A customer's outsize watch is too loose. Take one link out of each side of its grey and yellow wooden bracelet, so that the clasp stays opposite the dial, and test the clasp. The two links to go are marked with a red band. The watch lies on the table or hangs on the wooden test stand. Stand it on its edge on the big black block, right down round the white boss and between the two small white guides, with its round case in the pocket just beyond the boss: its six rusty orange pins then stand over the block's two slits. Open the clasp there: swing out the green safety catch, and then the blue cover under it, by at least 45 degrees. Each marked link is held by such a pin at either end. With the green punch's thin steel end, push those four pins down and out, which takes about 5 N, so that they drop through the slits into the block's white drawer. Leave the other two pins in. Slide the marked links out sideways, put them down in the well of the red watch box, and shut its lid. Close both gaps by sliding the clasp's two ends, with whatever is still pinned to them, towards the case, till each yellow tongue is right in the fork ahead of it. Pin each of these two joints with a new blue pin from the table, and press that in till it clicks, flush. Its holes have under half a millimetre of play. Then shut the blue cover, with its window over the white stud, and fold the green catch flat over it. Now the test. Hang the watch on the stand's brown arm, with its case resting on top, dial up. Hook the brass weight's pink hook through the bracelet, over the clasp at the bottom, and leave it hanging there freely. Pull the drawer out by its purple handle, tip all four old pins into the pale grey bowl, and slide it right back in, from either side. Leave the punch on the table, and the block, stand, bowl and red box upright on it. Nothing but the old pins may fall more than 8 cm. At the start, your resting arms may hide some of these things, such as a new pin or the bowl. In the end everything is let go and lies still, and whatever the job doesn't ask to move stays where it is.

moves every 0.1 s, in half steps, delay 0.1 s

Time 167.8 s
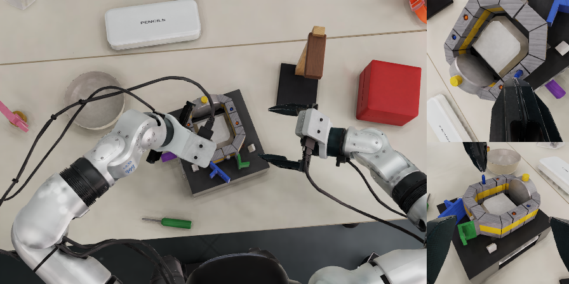C576 R521697300408532523525501597082e582664253 L489705301548586519472535411000e440658256

L516484504479446432500
L515476508481446433500
L513480506479446431500
L511482506479446431500
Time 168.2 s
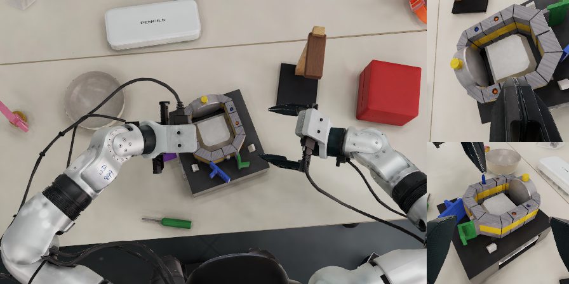C576 R521697300408532523525501597082e582664253 L490705302569566529517524405000e434665250

L513478506481448431500
L511476506481448431500
L509476505488466454500
L507476505497484475500
